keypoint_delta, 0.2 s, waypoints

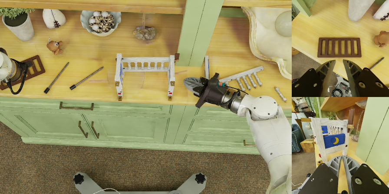R 149 994 494, -81 26 52, 54 0 84, 0. L -468 974 511, -18 92 35, 89 0 45, 18. Camera 1048, 0 92 40, 100 0 0

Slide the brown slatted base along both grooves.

R500500500501499500501499500 L499499504503500502495500498
